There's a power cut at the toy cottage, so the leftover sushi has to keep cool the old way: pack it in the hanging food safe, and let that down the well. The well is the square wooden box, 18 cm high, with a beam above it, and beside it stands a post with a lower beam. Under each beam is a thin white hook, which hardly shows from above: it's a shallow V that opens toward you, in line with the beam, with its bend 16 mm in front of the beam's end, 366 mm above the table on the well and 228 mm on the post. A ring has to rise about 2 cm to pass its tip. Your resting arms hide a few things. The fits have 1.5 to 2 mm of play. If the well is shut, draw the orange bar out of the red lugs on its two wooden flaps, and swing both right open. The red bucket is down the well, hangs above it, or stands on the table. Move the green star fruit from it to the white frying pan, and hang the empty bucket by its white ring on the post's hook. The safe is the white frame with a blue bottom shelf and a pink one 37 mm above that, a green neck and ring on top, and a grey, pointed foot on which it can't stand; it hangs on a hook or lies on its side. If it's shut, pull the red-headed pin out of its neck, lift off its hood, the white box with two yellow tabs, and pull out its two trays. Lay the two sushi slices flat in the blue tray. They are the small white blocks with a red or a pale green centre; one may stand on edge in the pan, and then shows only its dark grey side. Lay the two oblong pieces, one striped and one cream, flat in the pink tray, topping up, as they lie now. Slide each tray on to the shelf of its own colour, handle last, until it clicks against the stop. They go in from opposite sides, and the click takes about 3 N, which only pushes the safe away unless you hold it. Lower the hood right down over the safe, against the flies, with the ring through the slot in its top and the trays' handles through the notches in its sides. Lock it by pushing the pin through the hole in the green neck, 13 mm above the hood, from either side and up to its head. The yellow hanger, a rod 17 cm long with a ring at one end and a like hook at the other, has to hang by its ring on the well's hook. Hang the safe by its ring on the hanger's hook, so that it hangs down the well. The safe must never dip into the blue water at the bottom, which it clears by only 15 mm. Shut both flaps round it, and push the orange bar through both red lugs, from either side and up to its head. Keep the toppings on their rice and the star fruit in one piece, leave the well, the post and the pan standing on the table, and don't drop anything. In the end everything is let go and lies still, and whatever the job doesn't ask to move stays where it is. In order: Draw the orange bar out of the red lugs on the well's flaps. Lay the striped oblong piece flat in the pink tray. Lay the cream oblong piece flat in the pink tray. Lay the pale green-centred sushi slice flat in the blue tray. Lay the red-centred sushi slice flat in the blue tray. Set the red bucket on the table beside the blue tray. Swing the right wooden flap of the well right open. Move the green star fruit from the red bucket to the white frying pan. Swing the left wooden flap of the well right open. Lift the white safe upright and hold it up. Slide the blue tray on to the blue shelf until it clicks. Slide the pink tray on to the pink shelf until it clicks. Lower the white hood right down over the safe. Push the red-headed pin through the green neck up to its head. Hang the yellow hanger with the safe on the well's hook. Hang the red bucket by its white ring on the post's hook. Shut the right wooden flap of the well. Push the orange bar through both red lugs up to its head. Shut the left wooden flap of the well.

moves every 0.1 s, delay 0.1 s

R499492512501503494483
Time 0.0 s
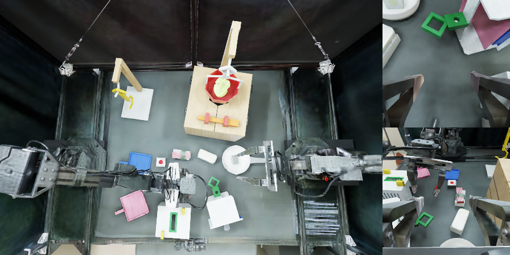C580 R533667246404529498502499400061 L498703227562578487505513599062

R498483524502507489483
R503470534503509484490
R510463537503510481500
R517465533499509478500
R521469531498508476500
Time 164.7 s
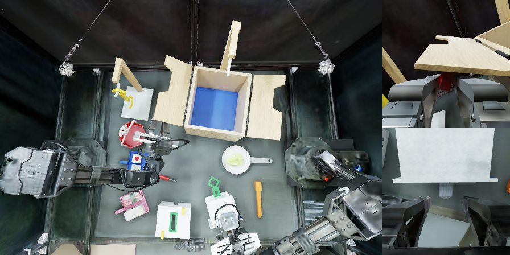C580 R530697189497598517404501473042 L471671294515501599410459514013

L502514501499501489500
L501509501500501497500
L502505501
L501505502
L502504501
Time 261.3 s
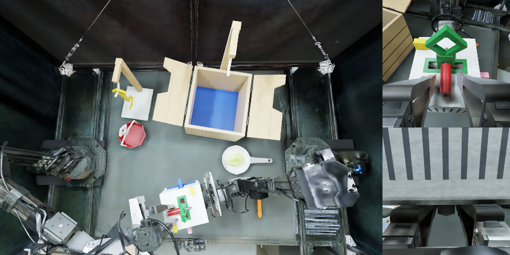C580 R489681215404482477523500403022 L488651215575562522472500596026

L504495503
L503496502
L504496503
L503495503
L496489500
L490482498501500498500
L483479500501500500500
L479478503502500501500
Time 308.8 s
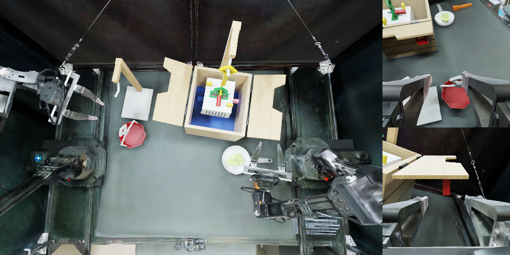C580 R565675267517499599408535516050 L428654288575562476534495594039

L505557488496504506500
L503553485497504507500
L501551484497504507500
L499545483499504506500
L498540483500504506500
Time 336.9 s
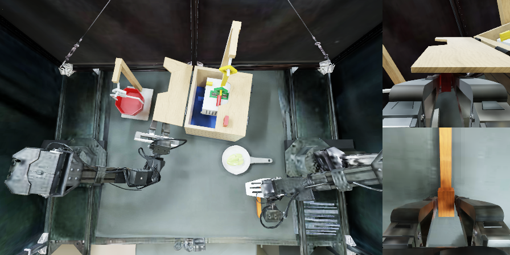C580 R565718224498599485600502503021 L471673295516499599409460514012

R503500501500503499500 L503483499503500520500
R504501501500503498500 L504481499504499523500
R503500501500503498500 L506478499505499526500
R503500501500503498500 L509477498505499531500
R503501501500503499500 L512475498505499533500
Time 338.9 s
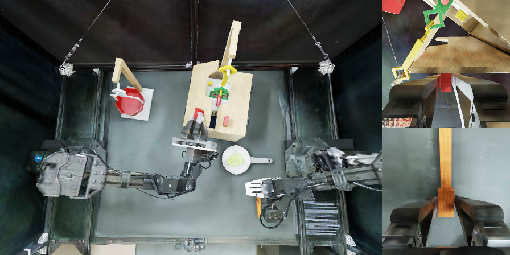C580 R565718224498599485600502503021 L503657290517499598580442485012

R504501501500503498500 L515513496504498528500
R503501501 L511512497503498523500
R503501501500503499500 L509511498503499520500
R503500501 L507510499503499519500
R503500501500503499500 L507511498503499519500
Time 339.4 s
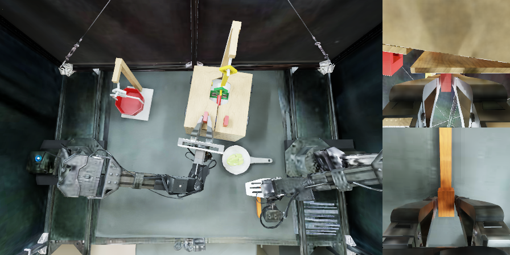C580 R565718224498599485600502503021 L510665288517500599598489483012

R504500501500503498500 L504505499502498511500
R504501501500503498500 L501500499500498504500
R504501501500503498500
R503500501
R503500501500503498500
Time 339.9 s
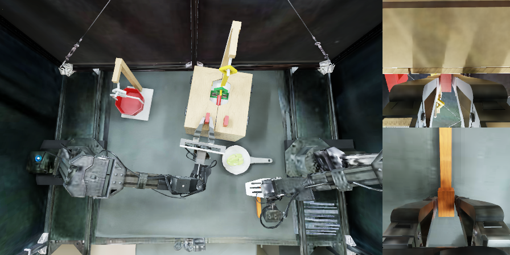C580 R565718224498599485600502503021 L511667288516499599599502484012

R503500501 L501498499
R503501501500503499500
R503501501
R503501501500503499500
R504500501500503498500
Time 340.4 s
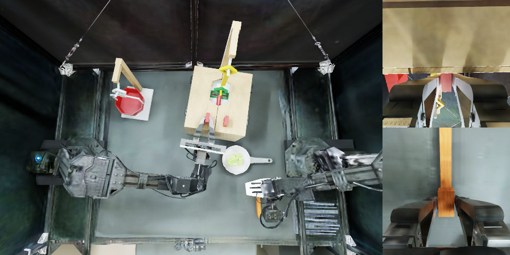C580 R565718224498599485600503503021 L511667288515500599599502485012

R504500501500503498500 L501498499
R504501502500503498500
R503500501 L501498500
R503500501500503499500
R504501501500503498500
R504501501500503498500
R503500501500503499500 L500498500
R503500501500503499500
R504501501
R503501501500503498500
R504500501500503498500
R505501501500503498500
R504501501
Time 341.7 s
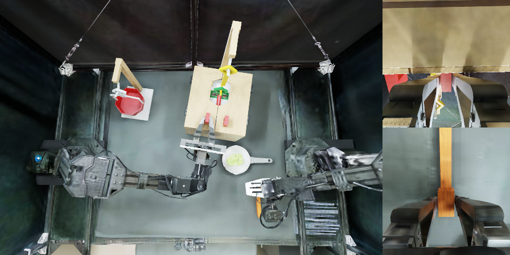C580 R565718224498599485600502503021 L511667288515500599599502485012

R504501501500503498500
R503500501
R504491501500504498490 L500499500501501499530
R505483502500506498490 L500499500501501499530
R499471504500507499490 L499500500500500500520
R494464505500509499490 L497503501
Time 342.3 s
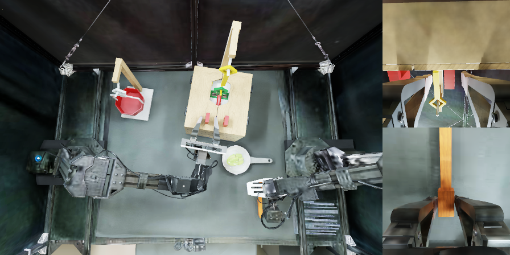C580 R566714225499599485600501501021 L512666288517499599599502483039

R487463510500515499490 L495503490
R483465515500520499490 L493503480
R482466520500523499490 L489501467497499498500
R483466522499523499490 L487498457496499496500
R486466523499523499490 L477494469489496490500
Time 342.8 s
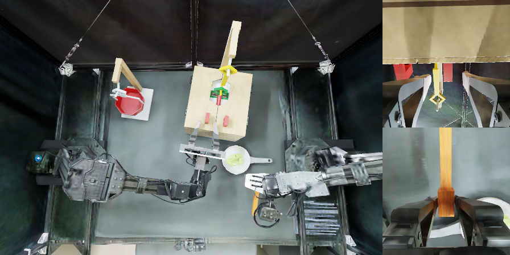C580 R560699230497599486598500478021 L511667282516499599599502484041

R487465523500524499490 L468488485483493485500
R490465524500524499490 L463486500480490482500
R493465525500523500490 L462489506479489481500
R496466526500523500490 L461492506478488481500
R498467525500524499490 L461493505478487481500
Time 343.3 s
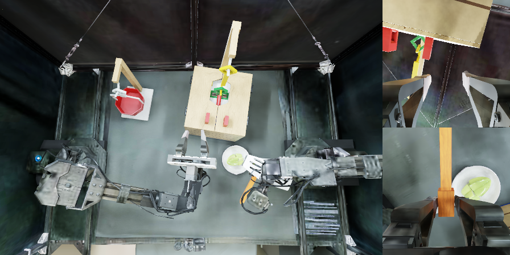C580 R556685241494599487586499448021 L499661276509519598597476496041

R501470525500524499490 L462495502478487481500
R502472525500524500490 L462496500478487481500
R503474525500523500490 L463498495479487482500
R504475525501523500490 L463500493478487482500
R505477525501524499490 L464501490478487483500
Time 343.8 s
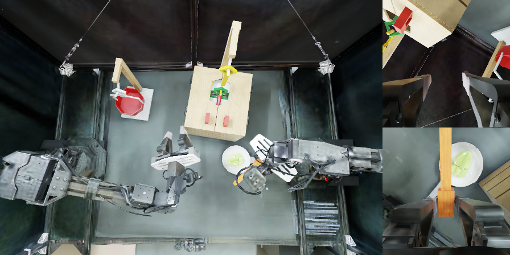C580 R556674252491599491564499423021 L485657275503546589584451523041

R505478524500524500490 L464502488478487483500
R507480524500523500490 L465504485478486484500
R508481524500524500490 L465504483477486485500
R509483524500524500490 L466503481477485485500
R509484523500524500490 L467504480477485485500
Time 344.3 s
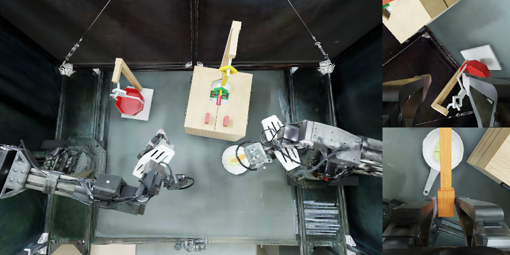C580 R558667261489599495539499408021 L472655270504568573564442551041

R511485522500523500490 L467505477477485487500
R512485521501523500490 L467504475477486487500
R513485520501524501490 L468504472476485488500
R513486519500524501490 L469504471475485489500
R510496517500521500490 L469504469475486490500
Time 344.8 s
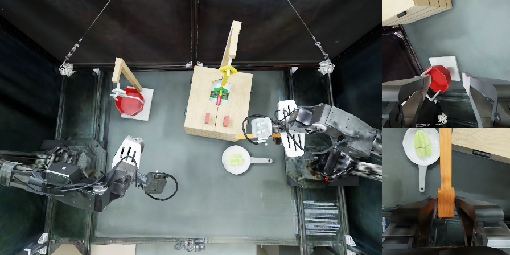C580 R564661272489599500503500400021 L457653260511588546533453582041

R508506515500519499490 L469503468475486491500
R501515509499512499490 L470501466474486492500
R497522503498506498490 L470501465474486493500
R494521502499503499490 L471499465474487494500
R495518501500503500490 L472497465475489494500
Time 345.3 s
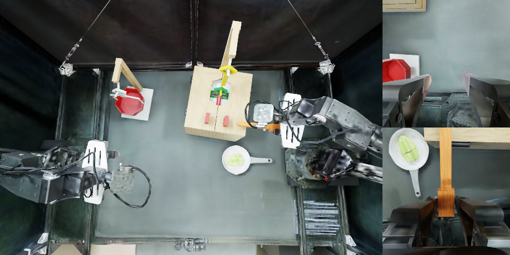C580 R564664277488599502486501401021 L444650248522596516508481598041

R497511500 L482501476483493498500
R500507499 L493505486491497501500
R500505498 L499507491496499503500
R501504498 L501508493497499503500
R501504498 L501509494498499504500
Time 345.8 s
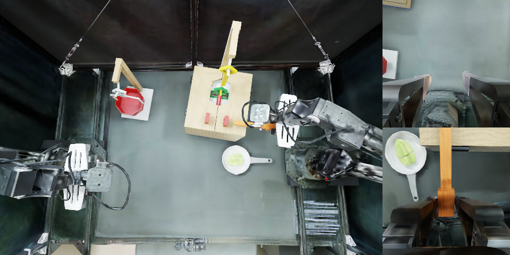C580 R563667278487599503486502401021 L438647242529596503500497600041

R501503498 L502508493497499504500
R501503498 L502508493497500504500
R501503497 L502508494498500504500
R501503498 L502507494498499503500
R501503498 L502508494498500504500
R501503497 L502508494498499504500
R502503497 L502508494498499504500
R501504497 L503508494498500503500
R501503497 L502508495498500504500
R502504497 L502508494498499504500
R496504498498504499490 L502508494498499504500
R490503498498505499490 L501508494498500504500
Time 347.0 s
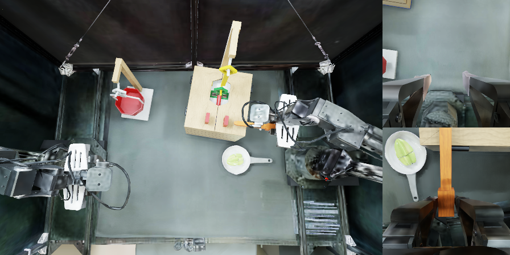C580 R563667278488599503486502401021 L437647242529596502500498600041

R487502499499505500490 L502508494498500504500
R486499500499503500490 L502508494498499504500
R489498500 L501508494498500504500
R490498500 L502508493498500504500
R490498500 L502508493498499504500
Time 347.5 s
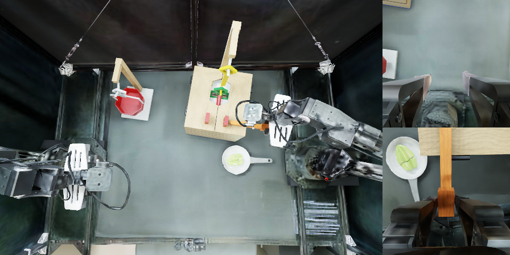C580 R559668278489599502483500401021 L437647242529596502500498600041

R491498500 L502508494498499504500
R490499501 L502508494498500504500
R489499502500501501490 L502508494498500504500
R491499501 L502508493498500504500
R493498500 L502508493498500504500
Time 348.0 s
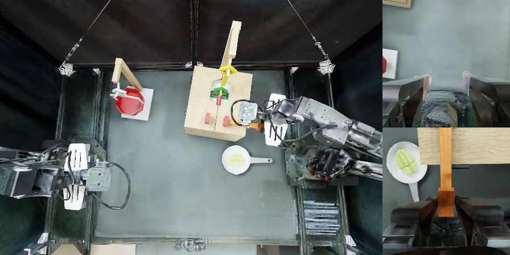C580 R556669279489599502483500401021 L437647242529596502500498600041

R496498499 L502508493498500504500
R497498499 L502508494498499504500
R497498500 L502508494498500504500
R497498500 L502508494498500504500
R497498499 L502508494498500504500
R497497499 L502508493498500504500
R497497499 L502508494498500504500
R498498499 L502508494498500504500
R497498499 L502508493498500504500
R497497500 L502508493498500503500
R498498499 L502508493498500504500
R498498499 L502508494498500504500
R492497500500502499490 L502508494498500504500
R487496501 L502508493498500504500
R483496502 L502508493498500504500
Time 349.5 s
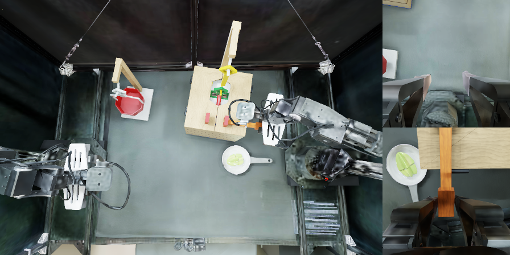C580 R554669279489599502483501401021 L437647242529596503500497600041

R483496502 L502508493498500504500
R483497502 L502508494498500504500
R483498502 L502508493497500504500
R482500503500502504490 L502508494498500504500
R482502502501502506490 L502508493498500504500
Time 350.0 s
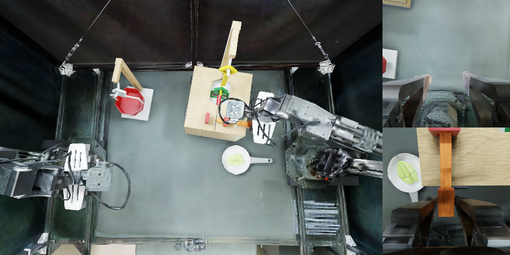C580 R548669280490599502484501401021 L437647242529596502500498600041

R487501501501502505490 L502508494498500504500
R489500501500502504490 L502508494498500504500
R489500501500502503490 L502508494498499504500
R489500501 L502508493498500504500
R492498501 L502508494498500504500
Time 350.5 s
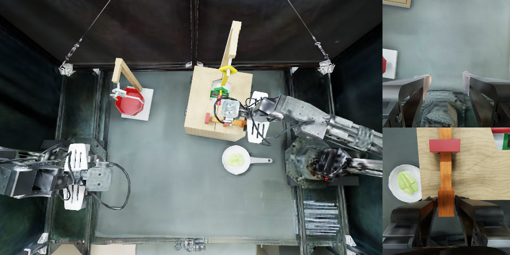C580 R543670281485599503484501401021 L437647242529596502500498600041

R491497500 L502508494498500504500
R490497500 L502507494498499503500
R489497501 L502508493498500504500
R490497501500503502490 L502507494498500504500
R492497500500502502490 L502508494498500504500
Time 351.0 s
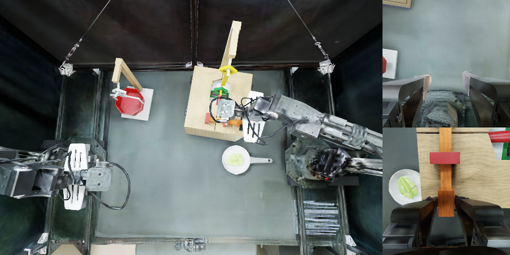C580 R540671282484599503484501401021 L437647242529596502500498600041

R495497500 L502508494498500504500
R497497500 L502508494498500504500
R497497499 L502508493498500504500
R497497500 L502507493498500503500
R497498500 L502508494498500504500
R497497499 L502508494498500504500
R498498499 L502508493498500504500
R498497499 L502508493498500504500
R498498499 L502507494498500503500
R498497499 L502508494498500504500
R498497499 L503508494498499504500
R498498499 L502508494498499504500
R497497499 L502508494498500504500
R492497500 L502508493498500504500
R488497501 L502508493498500504500
R485497502 L502508494498500504500
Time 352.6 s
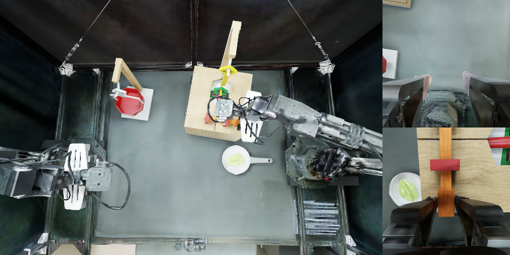C580 R538671282483599503484501401021 L437647242529596502500498600041

R486496501 L502508494498499504500
R488496501 L502508494498500504500
R490496501 L502508494498500504500
R490496501 L502508494498499504500
R490496501 L502508493498500504500
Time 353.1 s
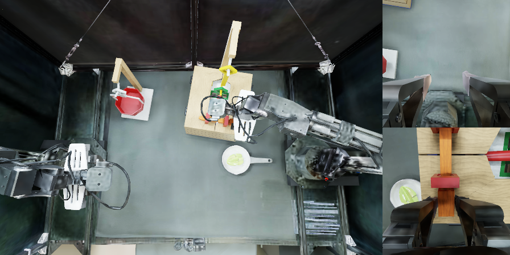C580 R533671283483599503484501401021 L437647242529596502500498600041

R492496500 L502508493498500504500
R494496500 L502508494498500504500
R495496500500503501490 L502508494498500504500
R495496500500503502490 L503508494498499504500
R495496500500502502490 L502508493498500504500
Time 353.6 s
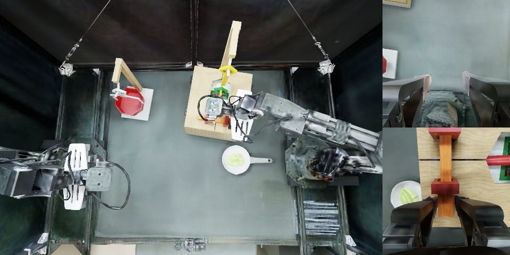C580 R532671283484599503484500401021 L437647242529596502500498600041

R496496500 L502508493498500504500
R495495500 L502507494498500503500
R495496500 L502507494498499503500
R496496501500503502490 L502508494498500504500
R495495500500502502490 L502508494498500504500
R495495500 L502508494498500504500
R495495500500502502490 L502508493498500504500
R495496500501502502490 L502508493498500504500
R495495500501502502490 L502508493498500504500
R496496500500502502522 L502508493498500504500
R496496500500502502522 L502507493497500504500
R497496499500502501515 L502508493498500504500
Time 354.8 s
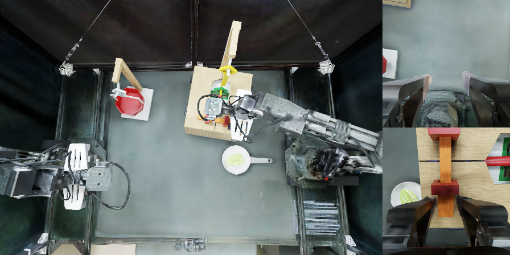C580 R531670283483599503484501401033 L437647242529596502500498600041

R499497500 L502508493498500504500
R499497499 L502508493498500504500
R499498499 L502508494498500504500
R499499498 L502508494498500504500
R500498499 L502508494498500504500
R500498499 L502508493498500504500
R501489500 L502508493498500504500
R502480500500501501500 L502508493498500504500
R504472494 L502508494498499504500
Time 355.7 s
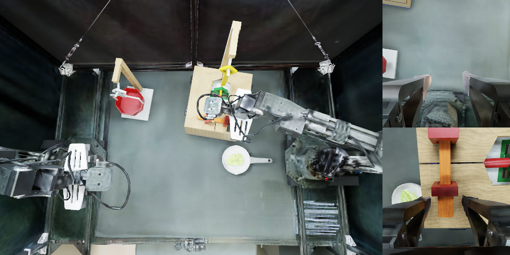C580 R531669283483599503483500401041 L437647242529596502500498600041

R506467487501500502500 L502508494498499504500
R511469476501499502500 L502508494498500504500
R514474468501498501500 L502508494498500504500
R516479462500497501500 L503508494498500504500
R518486461500497501500 L502507494498500503500
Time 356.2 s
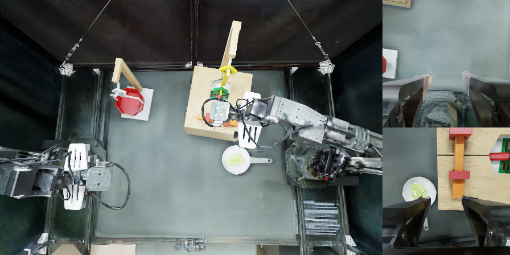C580 R534658275481598504485501401041 L437647242529596502500498600041

R517492469 L502508493498500504500
R519494469500498500500 L502508493498500504500
R522495468500498500500 L502508494498500504500
R522495468500498500500 L502507494498499503500
R525496469500497500500 L502508494498499504500
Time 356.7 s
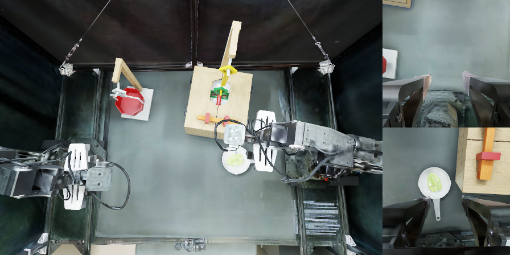C580 R540653263479598504490501401041 L437647242529596502500498600041

R528497469500497500500 L502507493498500503500
R529497470500498501500 L502508494498500504500
R529499473500497501500 L502508494498500504500
R528501478 L502508494498500503500
R525502482500499499500 L502508493498500504500
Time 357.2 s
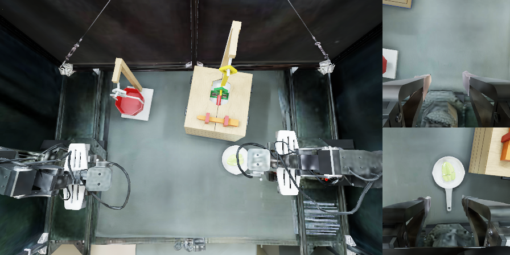C580 R550650249475597502496501400041 L437647242529596503499497600041

R521503485500499499500 L502508493498500504500
R515505490 L503508494498500504500
R513505493500499499500 L502508494498500504500
R512505495 L502507493498500504500
R512504495 L502508493498500504500
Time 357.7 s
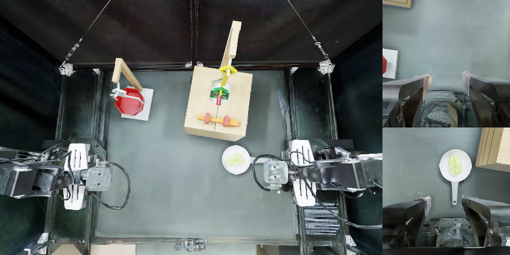C580 R558649243473596501499501400041 L437647242529596503500497600041

R511504495500500499500 L502508493498500504500
R510505495 L502508494498500504500
R509504496 L503508494498500504500
R510504496500501499500 L503508494498499504500
R508506497 L502508493498500503500
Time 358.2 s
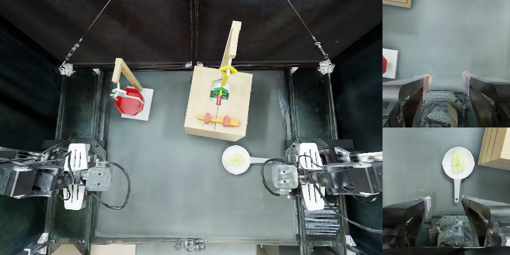C580 R562648241471596500501500400041 L437647242529596503500497600041

R505506499 L502508493498500504500
R503506500 L503508494498500504500
R502506500 L502507493497500504500
R502506500500501497500 L502508493498500504500
R502505500 L502507494498500504500
R502506500 L502508494498500504500
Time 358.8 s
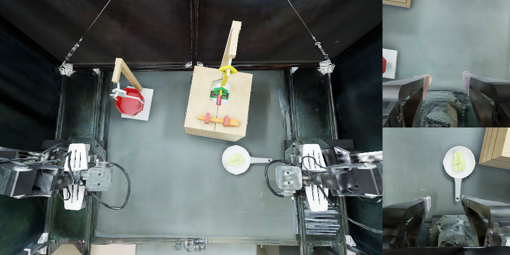C580 R563648240470596500501500400041 L437647242529596502500498600041

R502505501 L502507494498500503500
R502505501 L502507493498500503500
R502506500 L503508493498500504500
R501506500 L503508494498499504500
R501505501 L502507494498499503500
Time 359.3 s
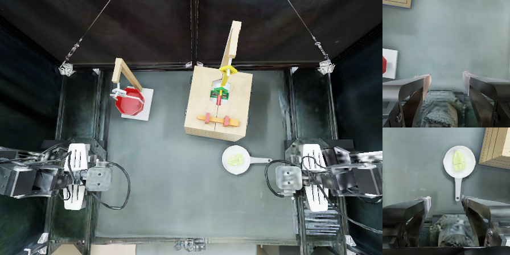C580 R563648240471596500501500400041 L437647242529596502500498600041

R502506501 L502507494498499503500
R502506500 L502508494498500504500
R501505500 L502508494498500504500
R501506500 L503508493498500503500
R501506501 L503508493498500503500
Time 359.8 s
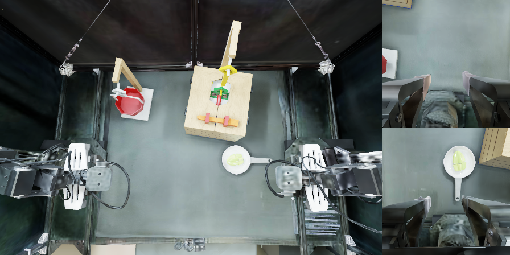C580 R563648240471596500501500400041 L437647242529596503499497600041

R501505501 L502508493498500504500
R501505501 L502508493498500504500
R501505500 L502508494498500504500
R502506500 L502508494498500504500
R501506500 L502508493498500504500
R501505501 L502508493498500504500
R502505501 L502508493498500504500
R502505500 L502508493498500504500
R501505501 L502508493498500504500
done
